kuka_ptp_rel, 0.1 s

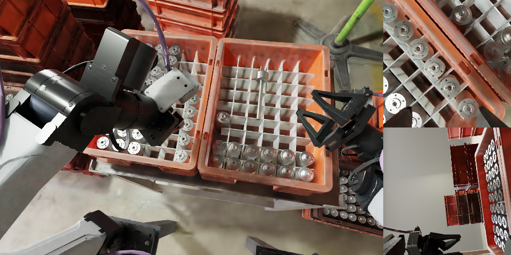R joints -19 84 29 53 -78 93, 329 -172 225, 52 85 -1, -10 5 -99, 68. L joints -21 74 74 -64 8 17, 266 99 233, 34 -29 -89, -65 -76 0, 43. Camera 94 -15 666, 33 15 -93, 17 -98 -10

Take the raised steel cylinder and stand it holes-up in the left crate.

R: GRIP(67.9)
L: PTP_REL {A1 -0.14, A2 -0.04, A3 0.01, A4 0.01, A5 -0.11, A6 -0.11}
L: GRIP(42.6)
